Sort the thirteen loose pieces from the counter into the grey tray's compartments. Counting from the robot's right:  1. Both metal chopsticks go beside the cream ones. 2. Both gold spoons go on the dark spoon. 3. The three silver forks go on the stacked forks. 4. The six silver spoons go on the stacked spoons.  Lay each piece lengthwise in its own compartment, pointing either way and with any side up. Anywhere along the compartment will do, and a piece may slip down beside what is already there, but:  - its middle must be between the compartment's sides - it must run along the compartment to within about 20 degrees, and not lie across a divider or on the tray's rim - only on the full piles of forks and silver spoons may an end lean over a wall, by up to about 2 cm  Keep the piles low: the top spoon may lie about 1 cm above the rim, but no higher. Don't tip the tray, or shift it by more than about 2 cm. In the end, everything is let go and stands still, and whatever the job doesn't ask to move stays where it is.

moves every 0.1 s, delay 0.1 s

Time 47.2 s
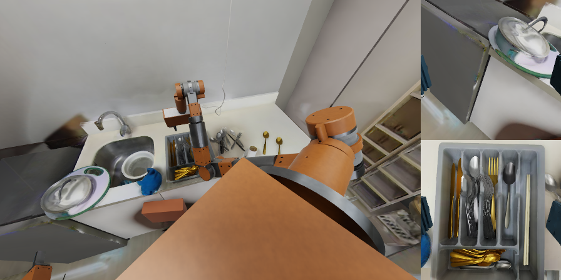C548 R463630391489591539597500526088e495626323 L345658253435536566561473575088e452653155 E455548

R501508499
R501504500
hold
hold
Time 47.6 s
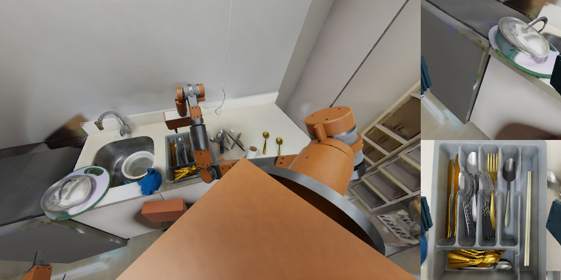C548 R463633390490592539597500526088e496627322 L345658253435536566561473575088e452653155 E455548

hold
R510502504
R521504508
R539508515
R553511520
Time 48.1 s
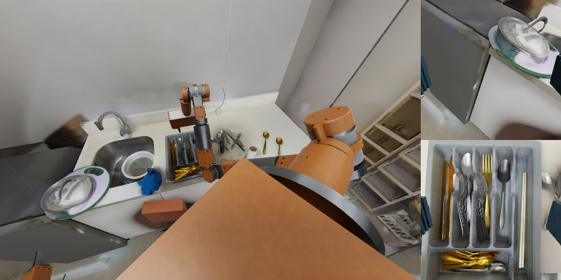C548 R469634393489592539596500527088e500629324 L345658253435536566561473575088e452653155 E455548

R558511523
R559512523
R560512523
R560512522
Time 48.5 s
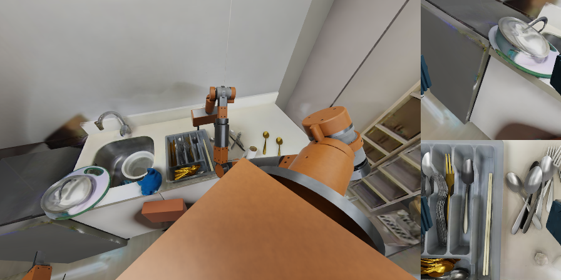C548 R493639402489592539596501527088e513636332 L345658253435536566561473575088e452653155 E455548

R560512523
R559512523
R556511521
R551510519
